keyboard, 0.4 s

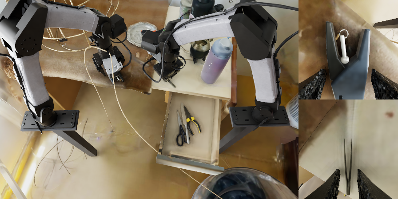R 61 734 462, 2 100 -2, 81 -1 59, 29. L -177 729 501, 4 99 -13, -89 -3 -45, 71. Camera 748, -2 90 44, 100 2 0

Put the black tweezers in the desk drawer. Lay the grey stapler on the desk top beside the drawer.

R> f1 x29 L> f1 x59
